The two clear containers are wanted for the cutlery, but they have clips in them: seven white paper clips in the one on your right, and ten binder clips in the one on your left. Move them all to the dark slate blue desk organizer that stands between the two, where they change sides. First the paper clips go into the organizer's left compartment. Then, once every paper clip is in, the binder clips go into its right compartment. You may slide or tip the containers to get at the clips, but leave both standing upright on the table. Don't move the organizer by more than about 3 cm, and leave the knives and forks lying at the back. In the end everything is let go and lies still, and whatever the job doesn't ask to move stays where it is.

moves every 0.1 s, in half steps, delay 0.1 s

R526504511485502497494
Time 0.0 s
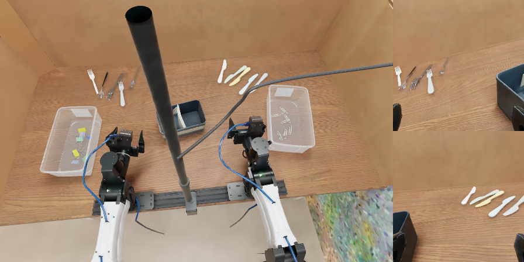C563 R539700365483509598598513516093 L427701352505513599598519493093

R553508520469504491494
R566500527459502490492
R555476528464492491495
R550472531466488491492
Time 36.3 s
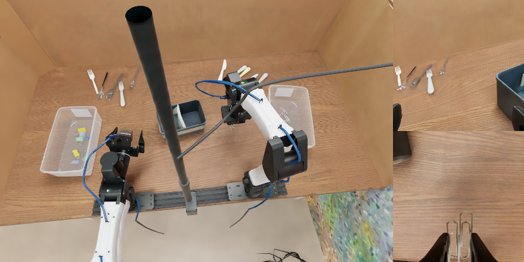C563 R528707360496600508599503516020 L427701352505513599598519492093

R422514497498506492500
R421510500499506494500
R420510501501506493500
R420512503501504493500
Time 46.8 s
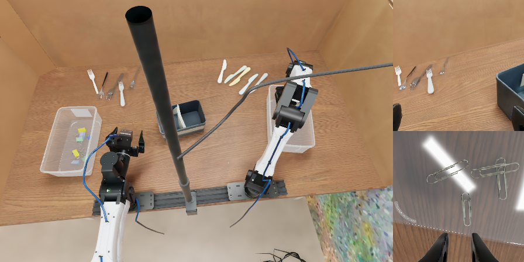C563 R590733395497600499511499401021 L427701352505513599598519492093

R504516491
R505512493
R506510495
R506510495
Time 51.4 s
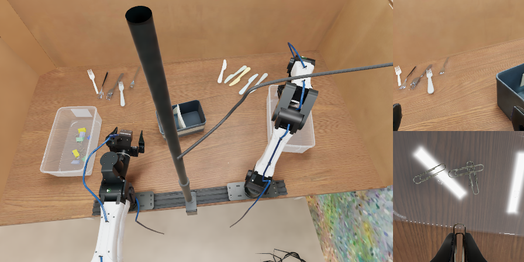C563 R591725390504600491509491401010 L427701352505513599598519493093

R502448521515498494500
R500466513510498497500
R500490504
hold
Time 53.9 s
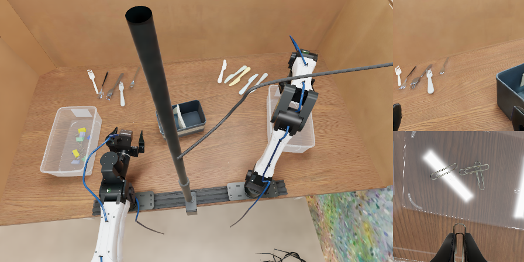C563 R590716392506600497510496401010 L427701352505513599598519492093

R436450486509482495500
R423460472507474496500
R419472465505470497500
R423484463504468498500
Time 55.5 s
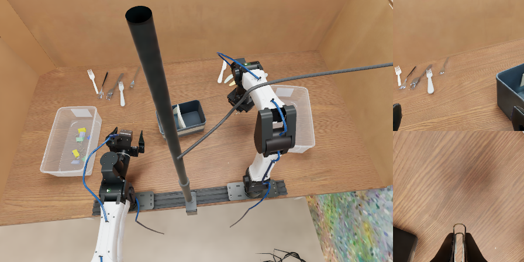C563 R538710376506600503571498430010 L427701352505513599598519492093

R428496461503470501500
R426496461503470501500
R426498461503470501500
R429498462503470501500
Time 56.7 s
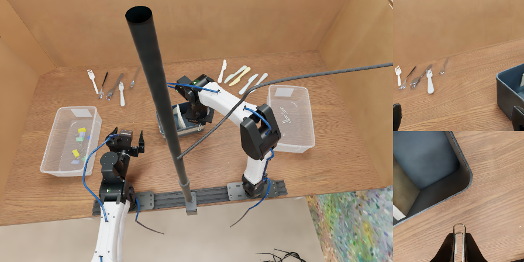C563 R496710362503600505598498480010 L427701352505513599598519493093

R421496500503468501500
R422496506503468501500
R422498520503468501500
R425500529502466499500
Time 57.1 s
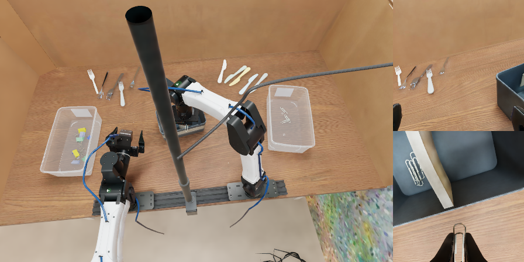C563 R482710362501600506600499498010 L427701352505513599598519493093

R431502540502464499500
R433504548503464501500
R439518547501468502500
R444532544501472502500
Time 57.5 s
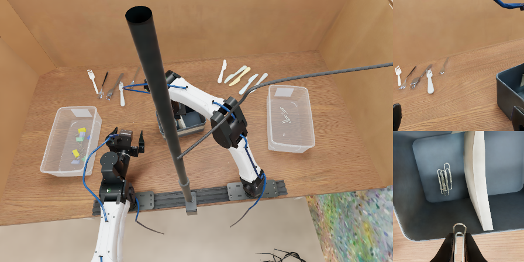C563 R470711369500600507599499515010 L427701352505513599598519493093

R463556528500480500500
R478570518500488500500
R490572507
R506576495495498496500
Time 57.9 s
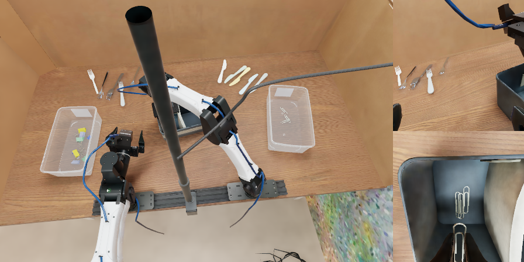C563 R462719375497600509597501525010 L427701352505513599598519493093

R513572491495500494500
R513562491495500494500
R513550491495500494500
R512544492495500496500
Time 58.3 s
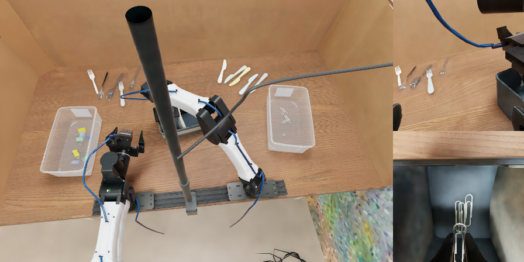C563 R462728375498600508597500525010 L427701352505513599598519493093

R512536492
R512534492
R512532492
R512534492
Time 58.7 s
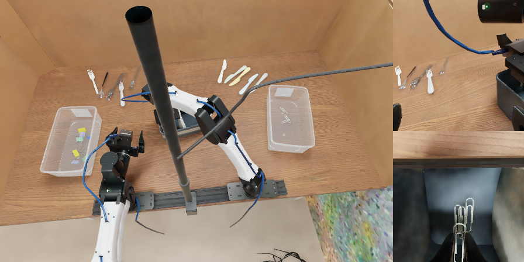C563 R462732375498600508597500525010 L427701352505513599598519493093

R512536492495500496500
R512534492495500496500
R513528491495500496500
R513522491
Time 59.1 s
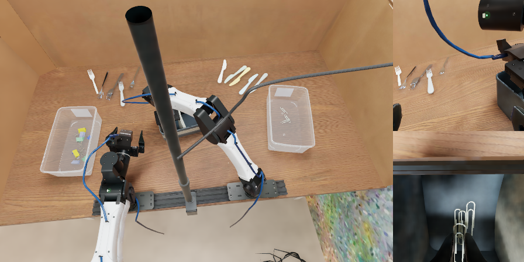C563 R462734375498600508597500526010 L427701352505513599598519493093

R512518492
R510518493
R511518495
R509514495
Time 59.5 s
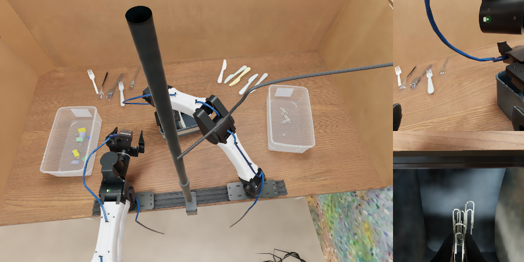C563 R462736375499600507597499526010 L427701352505513599598519493093

R505508497
R504504500
hold
hold
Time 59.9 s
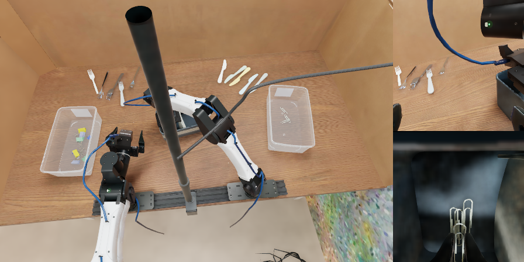C563 R463737374500600506597499526010 L427701352505513599598519493093

hold
hold
R500500500500500500514
R500500500500500500510
hold
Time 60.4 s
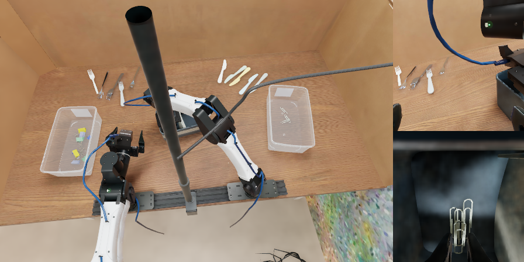C563 R463737374500600506597499526018 L427701352505513599598519493093

hold
hold
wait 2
R500456500
R500412500
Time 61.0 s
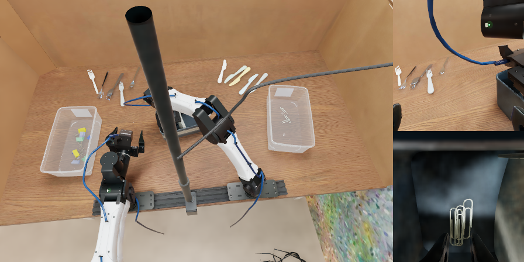C563 R463737374500600506597499526020 L427701352505513599598519493093

R490384507
R476376519511502512500
R495386516510502511500
R513394516507500510500
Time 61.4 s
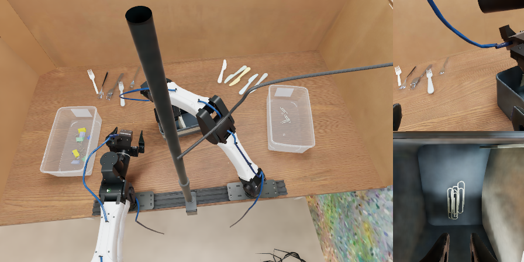C563 R465724373503600503596496526020 L427701352505513599598519493093

R536406517507500510500
R555412524509500513500
R574424522510500511500
R588442513506498508500
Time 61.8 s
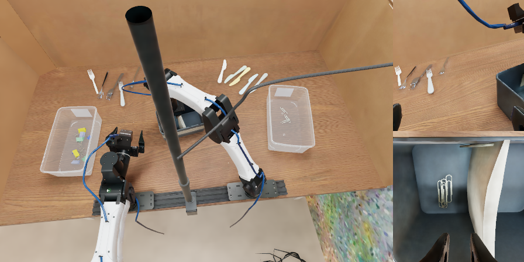C563 R471716374503600503597497526020 L427701352505513599598519493093

R585458512505498506500
R587466512505496504500
R587468512505496506500
R584466511505496506500
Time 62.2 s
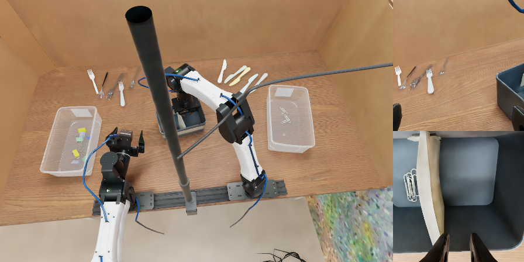C563 R484714376503600502597497525020 L427701352505513599598519493093

R584466511505496506500
R584468511505494506500
R584470511505494506500
R584470511507494505500
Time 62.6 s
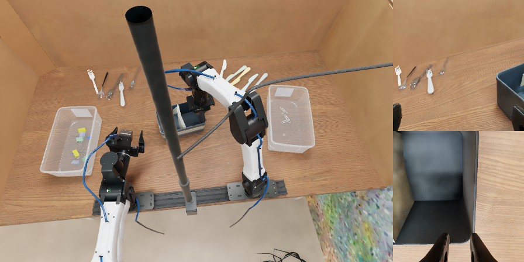C563 R501714378502600501597498525020 L427701352505513599598519493093

R584470511507494505500
R583472509507494505500
R584472511507494505500
R583474509507494505500
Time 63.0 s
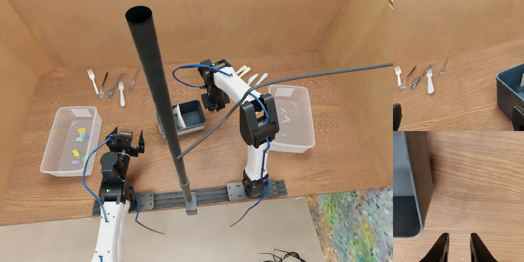C563 R515713380502600500597498525020 L427701352505513599598519493093

R583474509506492504500
R583474509506492504500
R583476509506492504500
R582476507506492504500
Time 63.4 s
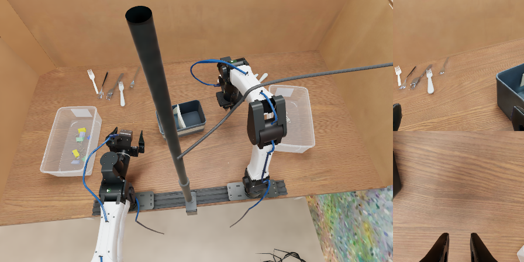C563 R530713382501600500597499525020 L427701352505513599598519493093

R582476507506492504500
R582476507506492504500
R583476504506492504500
R581476505507492501500
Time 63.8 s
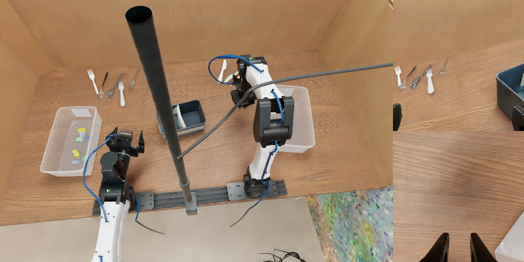C563 R545713383501600499597500525020 L427701352505513599598519493093

R582476507507492501500
R582476510505492502500
R583476513505492502500
R584476520507492501500
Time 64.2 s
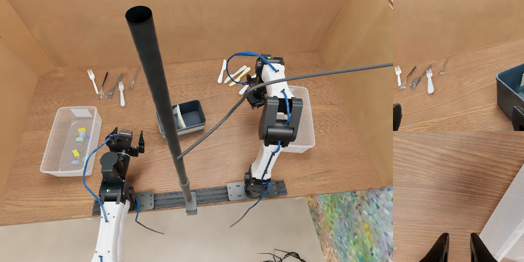C563 R559713384500600499597500526020 L427701352505513599598519493093

R583480521504492500500
R584480520504492500500
R585482521506494499500
R587480520506494499500
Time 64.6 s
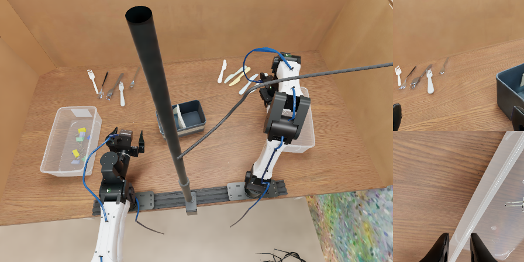C563 R574713385500600498596501527020 L427701352505513599598519493093

R588480518504494500500
R589482520504494500500
R588484518506494499500
R583494518505494497500
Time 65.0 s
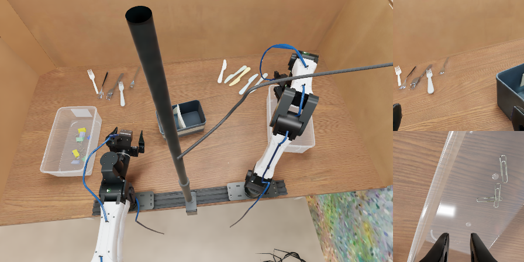C563 R588713387499600498596502527020 L427701352505513599598519493093

R580504515505494497500
R567524513504494498500
R557540511504494498500
R538550512505496497500
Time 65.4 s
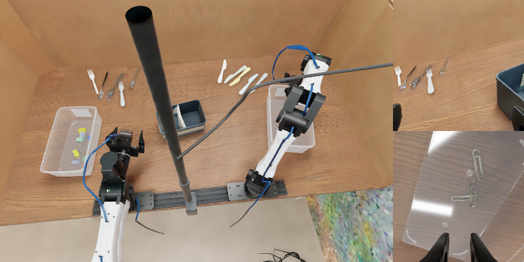C563 R600718388499600498596502528020 L427701352505513599598519493093

R519550506
R504550494
R503544492
R504536494
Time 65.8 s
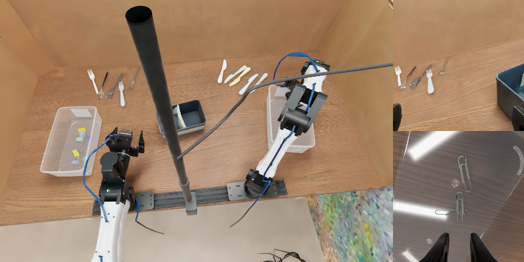C563 R603727390500600500595500530020 L427701352505513599598519493093

R504524494
R504520494
R504516495
R504516495
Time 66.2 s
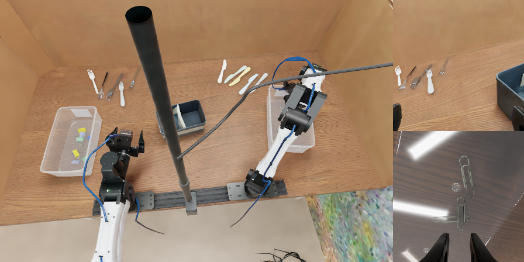C563 R603732390500600500595500530020 L427701352505513599598519493093

R504518495
R504518495
R504516495
R504510494
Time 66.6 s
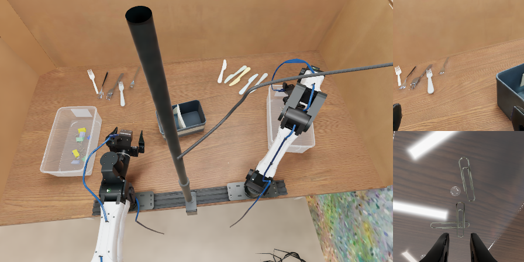C563 R603735390500600500595500530020 L427701352505513599598519493093

R504504495
R504500495
R505500497
R505500497
R505500497
R504500498
hold
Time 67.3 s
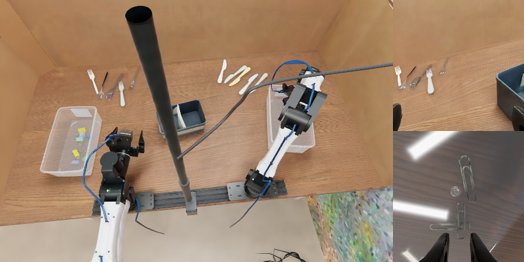C563 R603736390499600500595501530020 L427701352505513599598519493093

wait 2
R502530499495496498500
R502560499489492497500
R498558496487492497500
R494544492490494498500
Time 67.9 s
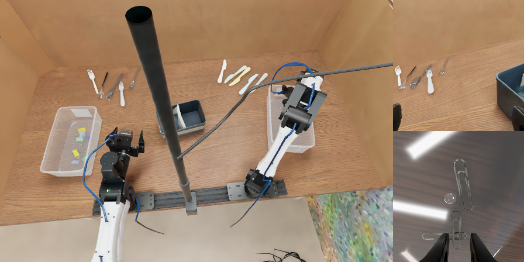C563 R604741390499600498595501531020 L427701352505513599598519493093

R497524499496496497500
R497510504
R496506500
R496506500
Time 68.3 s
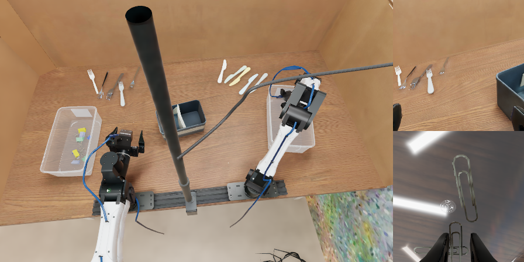C563 R604745389500600496595502531020 L427701352505513599598519493093

R496506500
R494506501
R494506501
R496506500497498499495
R496506500497498499495
R496506500497498499492
R497506499499500498493
R498506501499500498495
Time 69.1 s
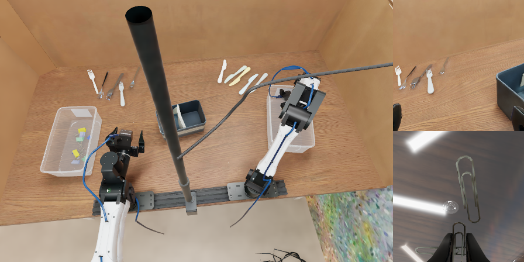C563 R604745389500600495595501532011 L427701352505513599598519493093

R500506500500500500495
R500506500500500500495
R500506500500500500495
R500494500500500500506
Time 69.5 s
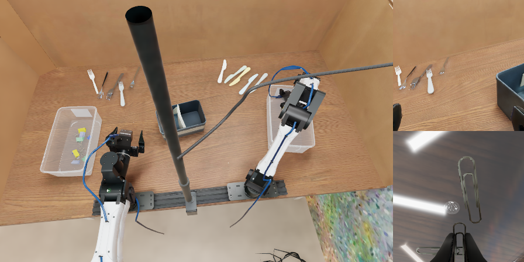C563 R604745389500600495594501533009 L427701352505513599598519493093

R500482500
R500438500
R502394504
R510354520520500499500
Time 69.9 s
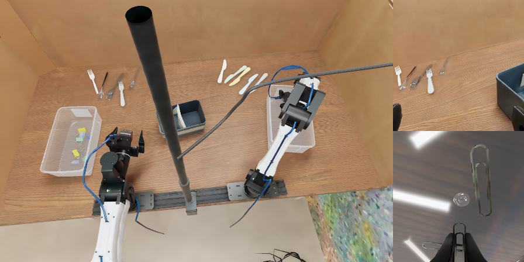C563 R602744386497599489594506533010 L427701352505513599598519493093

R518328536537502497500
R514358531537502497500
R515382528533502499500
R509408518525502501500
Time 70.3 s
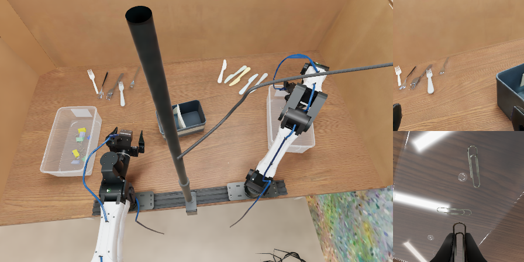C563 R603728388498600496594503534010 L427701352505513599598519493093

R506426515521502501500
R506434515520502499500
R507436514519502497500
R509436513519502497500
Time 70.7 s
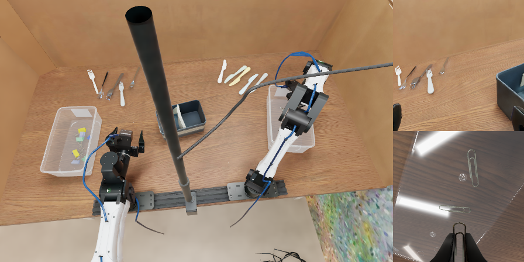C563 R603725388496600498594505534010 L427701352505513599598519493093

R509436513518502495500
R509436513518504495500
R509446513516504496500
R505468509511502499500
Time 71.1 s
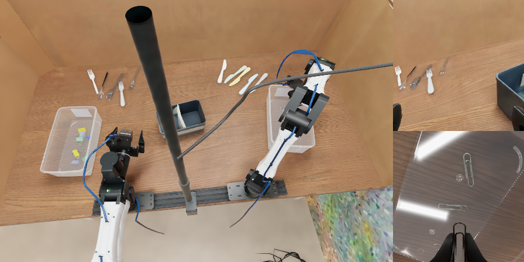C563 R603720390497600503594502534010 L427701352505513599598519493093

R501492502
R497506499
R499506498
R499506498
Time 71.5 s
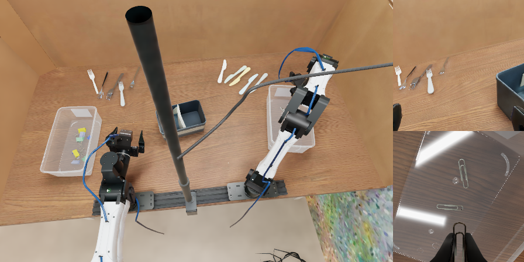C563 R604717391497600507594500533010 L427701352505513599598519493093

R499506498
R499506498
R499506498
R499506498
R499506498
R499506498
R499504498
R499506498
R499504498
R499504498
R499504498
R499504498
R499504498
R486480494
R472458490
R450452490
R434446494508502494500
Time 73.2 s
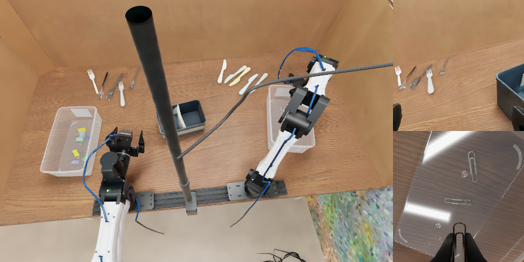C563 R602716388494600502594504533010 L427701352505513599598519493093

R416454489508502494500
R410470483506504495500
R417484482504506495500
R415488479503506496500
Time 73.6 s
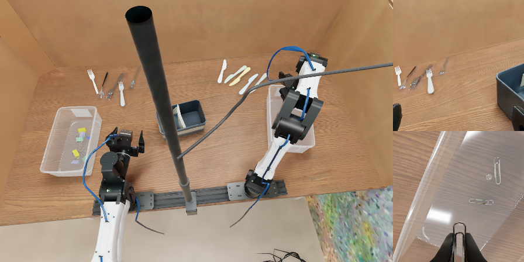C563 R588711385495600504594503534010 L427701352505513599598519493093

R416488480504506495500
R416486480504506495500
R417486479504508495500
R417488479504508495500
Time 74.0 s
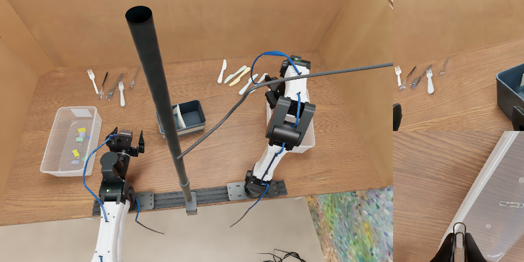C563 R574711381495600504594504534010 L427701352505513599598519493093

R420490480504508495500
R420490480504508495500
R420492480504510495500
R419492479507510496500
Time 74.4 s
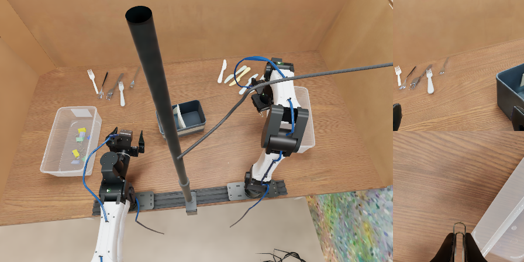C563 R559710377495600503594503534010 L427701352505513599598519493093

R419492479507510496500
R421492478505510497500
R422492479504510495500
R422494479504512495500
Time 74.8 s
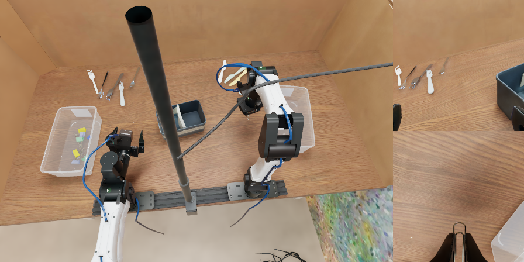C563 R545710373496600504594503534010 L427701352505513599598519493093

R421494478505512497500
R423494477505512497500
R421494478505512497500
R421494478505512497500
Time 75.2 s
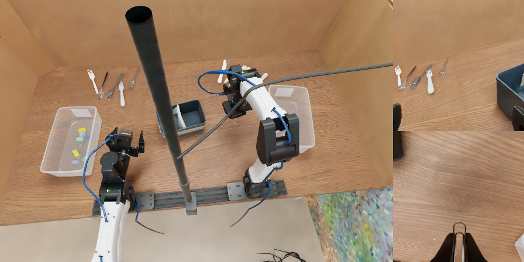C563 R531710369497600503594502533010 L427701352505513599598519493093

R422494479505512497500
R421494482508512498500
R421494487508512498500
R418494490506512499500
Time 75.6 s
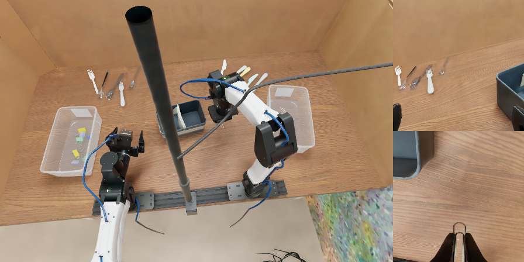C563 R517710364497600503594501533010 L427701352505513599598519493093

R416494498506512499500
R411490503508512498500
R411490503509512500500
R410490504509510500500
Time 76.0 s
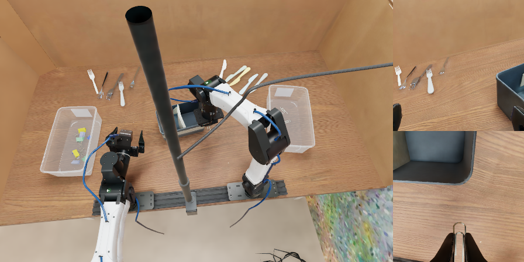C563 R504711361498600503595501531010 L427701352505513599598519493093

R411490505506510499500
R410490508506510499500
R411492514506510499500
R411494519507510501500
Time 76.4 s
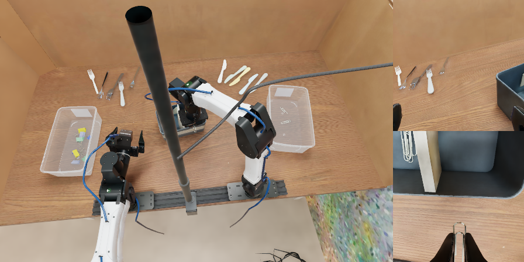C563 R489711361499600503595500530010 L427701352505513599598519493093

R414496533509508500500
R416498543509506500500
R420498550507506501500
R425510550507504501500
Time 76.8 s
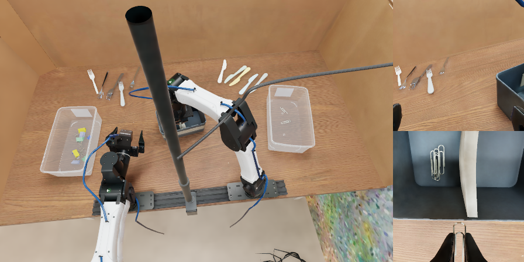C563 R475711365499600504596500527010 L427701352505513599598519493093

R428522548507504501500
R444546536506502499500
R459562526506502499500
R474568515506500499500
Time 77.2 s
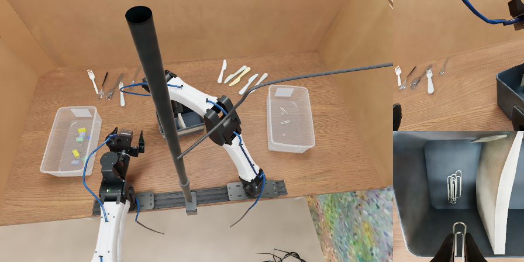C563 R466717372498600504597500526010 L427701352505513599598519493093

R487568505
R500570496501500493500
R501564493501500493500
R502554495501500493500
